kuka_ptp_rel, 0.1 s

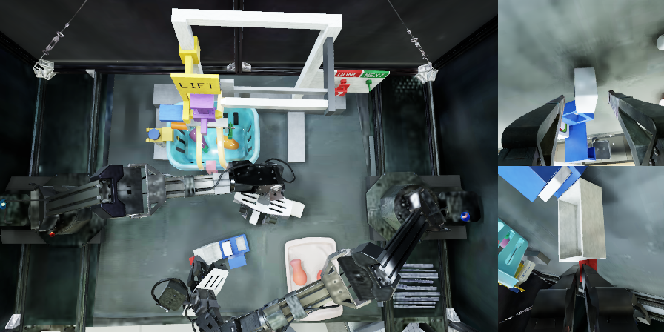R joints 27 51 -40 -46 80 64, -136 105 97, 61 37 -70, -76 53 -38, 0. L joints 7 50 -33 -22 84 -62, -21 -49 39, -39 13 -91, -31 -95 0, 47. Camera 1 -1 899, 14 -3 -99, 0 -100 3

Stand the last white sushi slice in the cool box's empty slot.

L: PTP_REL {A1 -0.03, A2 0.07, A3 -0.08, A4 0.00, A5 0.00, A6 -0.02}
L: GRIP(47.9)
